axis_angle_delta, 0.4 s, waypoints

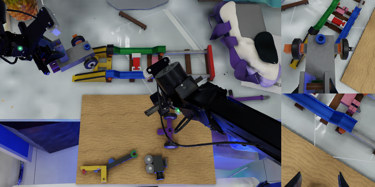R 306 -90 84, 49 18 -86, 50 -86 11, 37. L 396 186 174, 28 -66 -70, -88 -47 9, 22. Camera -5 -2 855, 37 -2 -93, -4 -100 1

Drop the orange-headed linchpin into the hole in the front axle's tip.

right position: -1.7 -7.3 -2.3; rotation: -0.15 0.82 -0.56 29.8; gripper: 3.2
left position: 0.0 0.0 0.0; rotation: -0.87 0.46 0.17 0.1; gripper: 0.0
